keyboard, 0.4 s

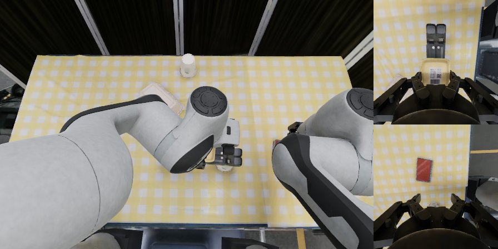R 293 663 174, 0 100 -1, -9 -1 -100, 85. L 39 701 203, 0 100 0, -8 0 -100, 70. Camera 841, -1 92 38, 100 1 0

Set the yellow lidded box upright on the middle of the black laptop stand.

R> x1 L> f4 x40
